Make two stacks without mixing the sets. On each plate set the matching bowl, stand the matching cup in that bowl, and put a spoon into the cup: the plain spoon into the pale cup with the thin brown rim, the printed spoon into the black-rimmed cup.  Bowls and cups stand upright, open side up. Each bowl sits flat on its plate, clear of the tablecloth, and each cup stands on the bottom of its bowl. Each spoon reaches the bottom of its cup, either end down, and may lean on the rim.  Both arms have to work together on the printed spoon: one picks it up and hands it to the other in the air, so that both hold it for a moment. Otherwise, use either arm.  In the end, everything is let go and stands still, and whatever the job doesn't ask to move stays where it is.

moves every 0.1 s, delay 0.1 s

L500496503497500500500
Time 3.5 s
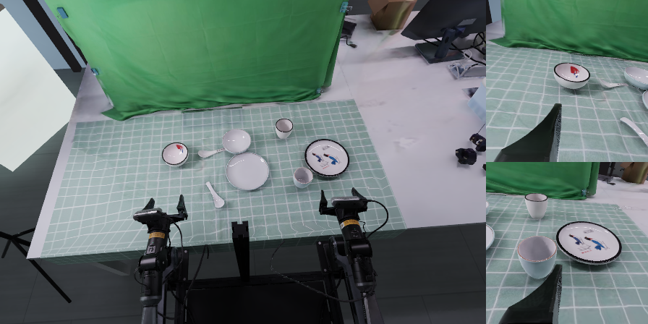C561 R576724345498532595600491505099 L429721336497521598599487506099

L500492505494500499500
L499485513490500498460
L499480519487501497460
L498481529484501497460
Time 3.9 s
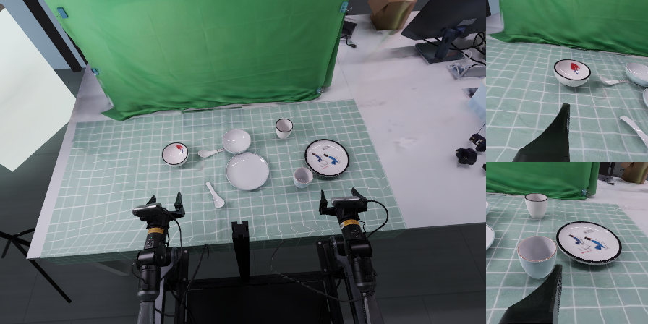C561 R576724345498532595600491505099 L429719339498530595599487507074

L498484536483501496475
L498489530487500497488
L495494531486499496500
L492496534484498495500
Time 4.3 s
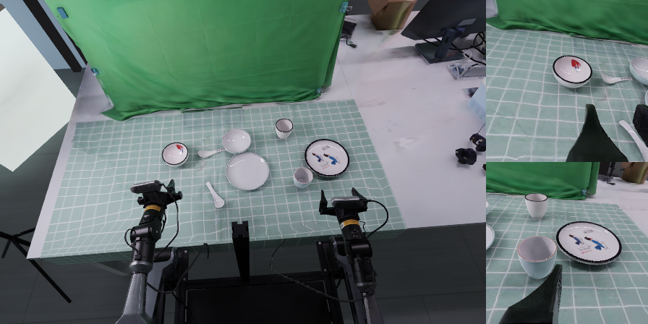C561 R576724345498532595600491505099 L428714349499546589599486509040

L493498529487498496500
L488499529486497496500
L484501532484496494500
L486501525487496495500
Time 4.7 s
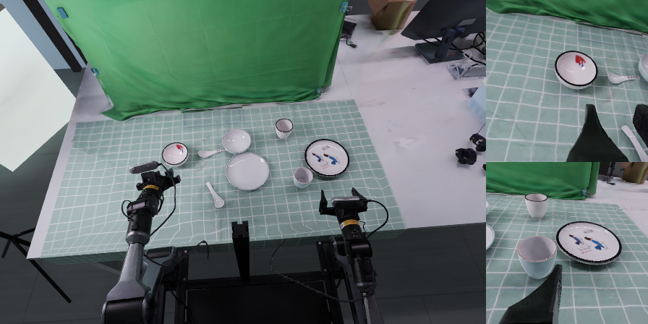C561 R576724345498532595600491505099 L425713359498560580598485514040

L486505525488497495500
L484510528487496494500
L483509528488496494500
L483514529488497494500
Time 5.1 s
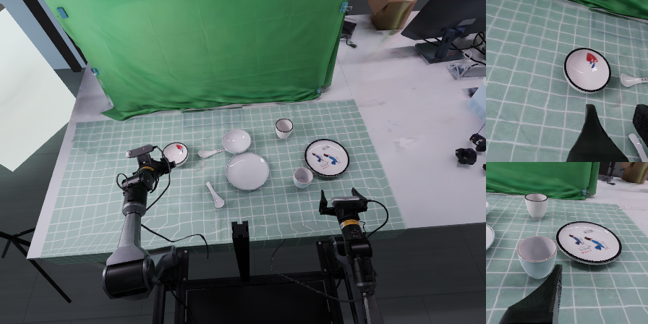C561 R576724345498532595600491505099 L420715369498572569596483520040

L482518529489497494500
L482519529489497494500
L482524527490497494500
L483526526491497494500
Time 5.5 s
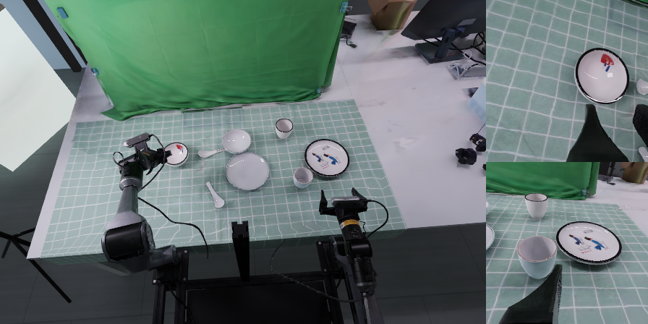C561 R576724345498532595600491505099 L414722378499581559595482526040

L484527523492498494500
L490518516495499495500
L494516512496499496500
L496515510497499497500
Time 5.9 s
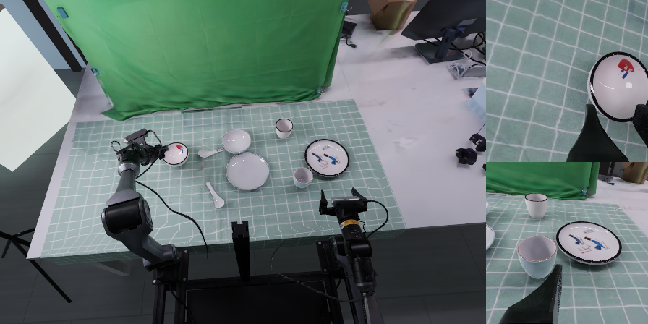C561 R576724345498532595600491505099 L410730385502586551593480530040

L496516510497499497500
L497513508498499498500
L497510508
L498508508
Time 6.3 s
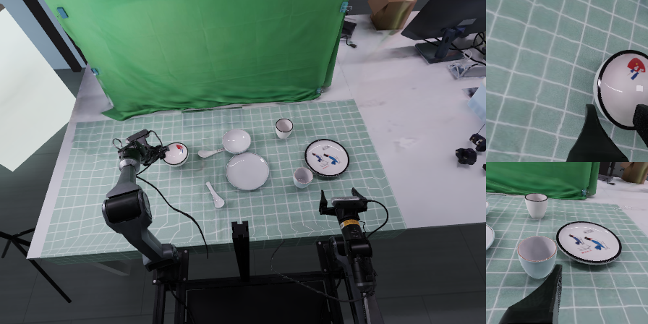C561 R576724345498532595600491505099 L409736387504588547593479532040

L499506508
L499506508
L500506507
L500507507
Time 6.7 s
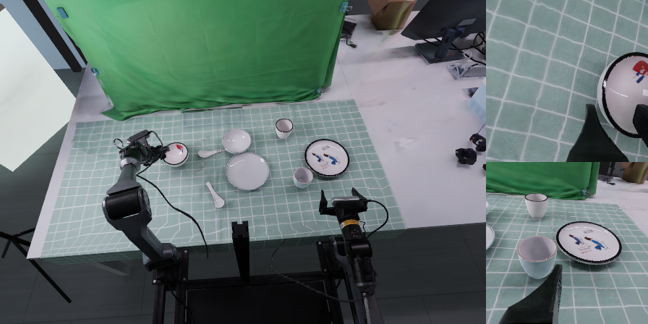C561 R576724345498532595600491505099 L408739388503588547592479532040

L501506506
L501504504
L501502503
L501502502
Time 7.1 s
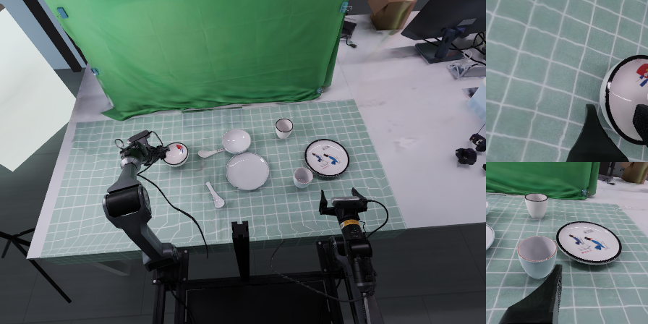C561 R576724345498532595600491505099 L408740389503588548592479533040

L502502502
L502502502
L502502502
L502502501
L502501502
L502501501
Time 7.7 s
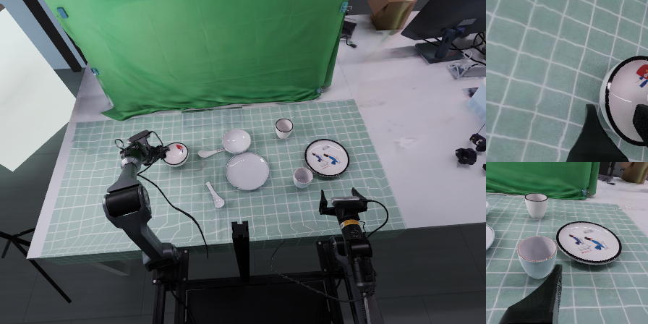C561 R576724345498532595600491505099 L408740390503588548592479533040

L501501501
L501501501
L502501501
L501501501
hold
hold
L502501501
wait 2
L501505503
L502509505
L502514508
L503518509
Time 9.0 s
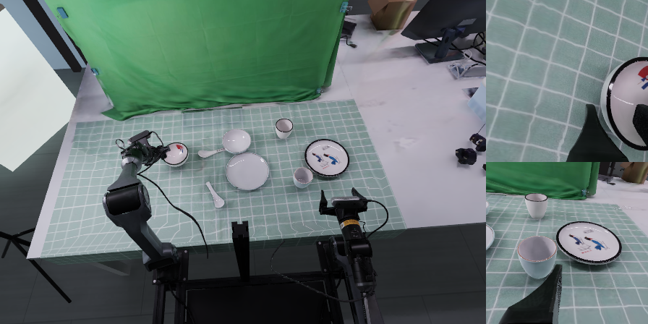C561 R576724345498532595600491505099 L408742391503588548592479533040

L503517508
L503516507
L502512506
L502509505
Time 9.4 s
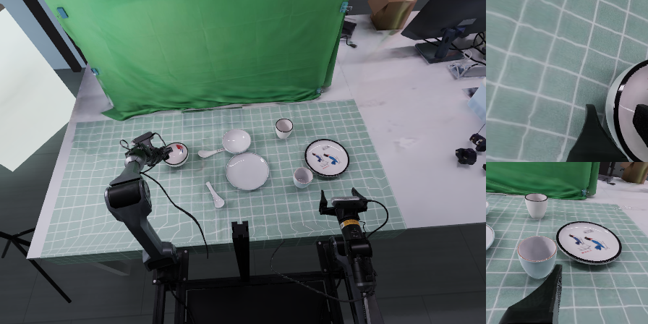C561 R576724345498532595600491505099 L408748393503588548592479533040

L501506503
L501504502
L501502502
L501501501
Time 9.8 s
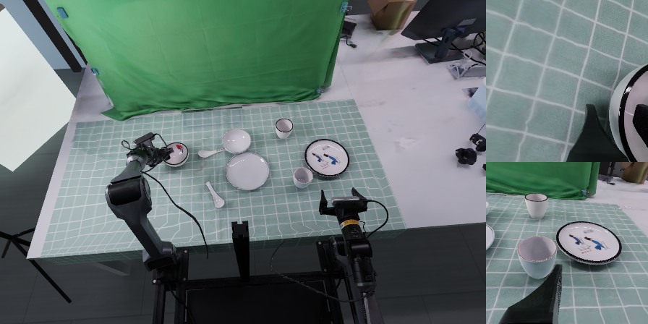C561 R576724345498532595600491505099 L409750394503588548592479533040

L502501501500500499460
L502500501500500499460
L501500501500500499476
L501500500500501500493
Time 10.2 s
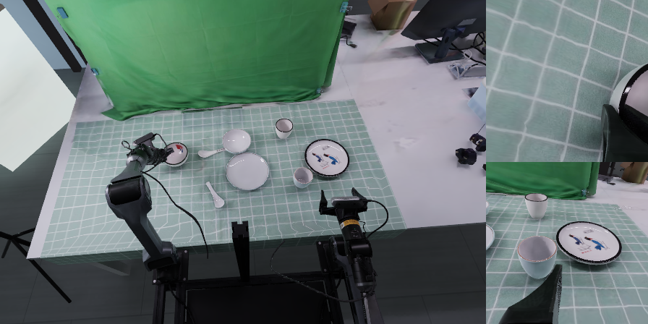C561 R576724345498532595600491505099 L409750394504588548592478533008

L501500500500501500493
L501500500500500500493
L501491500
L501482500
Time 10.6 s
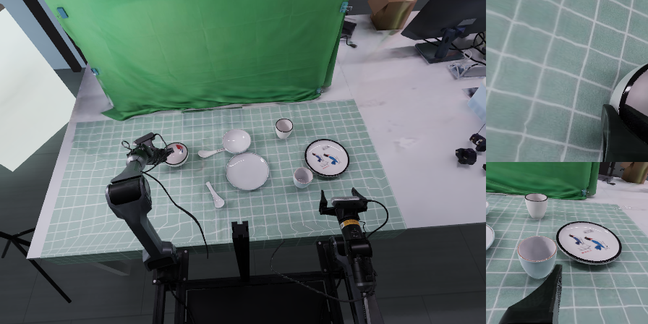C561 R576724345498532595600491505099 L409750394504588548592478532008

L507469501
L513456503
L524455508
L533462510
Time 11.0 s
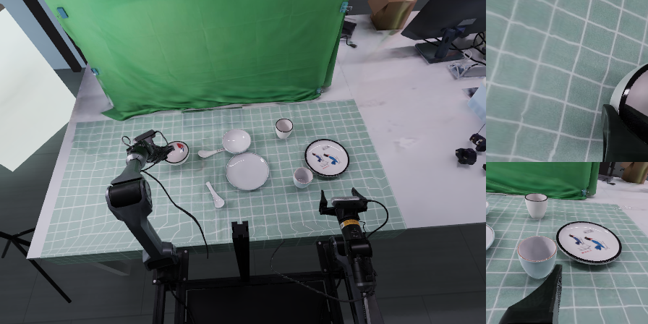C561 R576724345498532595600491505099 L411746393505589545592479533008

L538469510
L540475510502499500493
L540476510
L540477511503499500493
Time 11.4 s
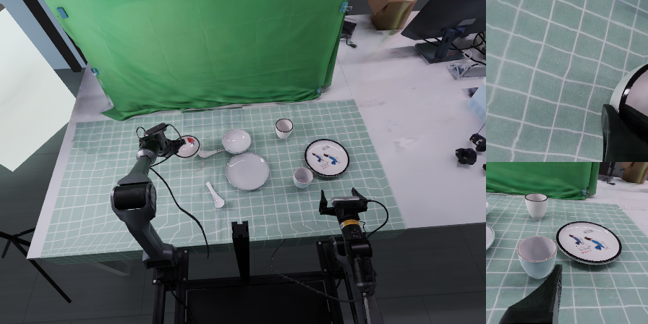C561 R576724345498532595600491505099 L425738396505589545592479532008

L541478510504499500493
L541479510504499500493
L541481510504499500493
L541482510503499500493
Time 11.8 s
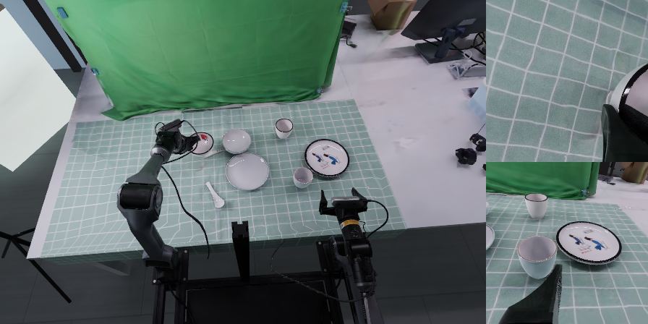C561 R576724345498532595600491505099 L439735397505589545592479532008

L541485509
L541487508
L541487507502498500493
L542487506503498500493
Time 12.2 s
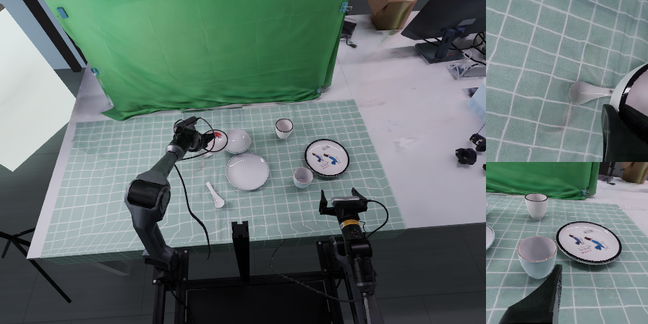C561 R576724345498532595600491505099 L454733399505589545593479532008

L542487506503498499493
L542487505503499499493
L542488504503499500493
L542488502503499500493
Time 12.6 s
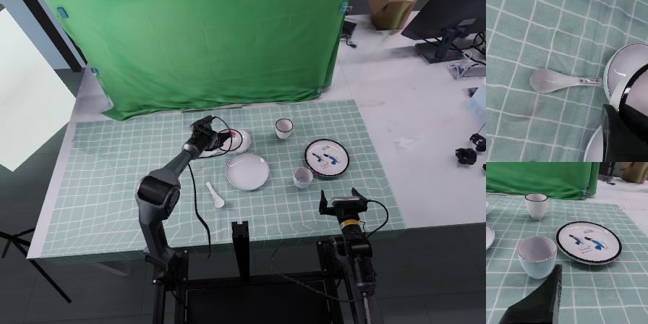C561 R576724345498532595600491505099 L469733399505589545592479532008

L542488501503499500493
L542489500503498499493
L542489500503498499493
L542489499503498499493
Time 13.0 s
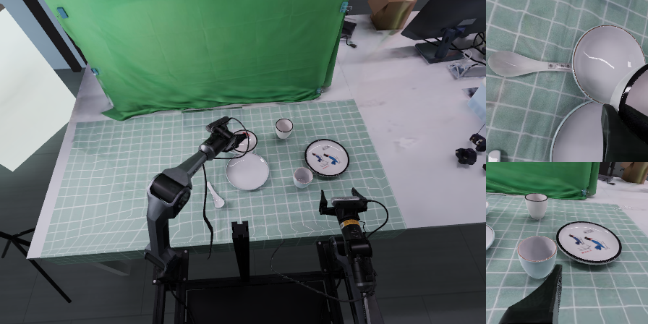C561 R576724345498532595600491505099 L483733397504589545592479532008

L542489498503499500493
L541489497503499500493
L541489496503499500493
L541490496503498499493
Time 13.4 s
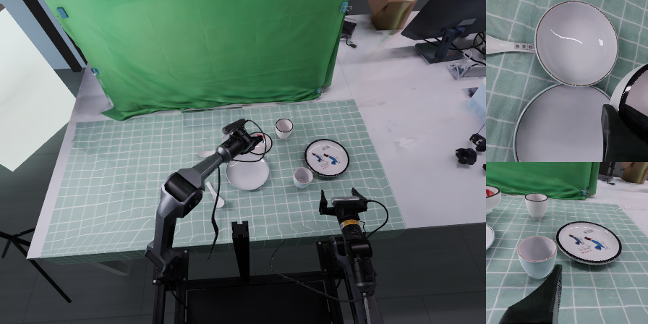C561 R576724345498532595600491505099 L498733395504589545593480532008

L540490496503498499493
L540492496503498499493
L540493495503499499493
L537494495503499499493
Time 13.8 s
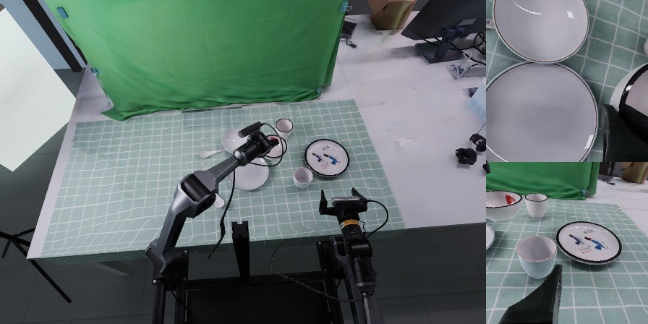C561 R576724345498532595600491505099 L512735392504589545593480532008

L525492497503498499493
L519495499503498500493
L515496501504498500493
L514497501504498499493
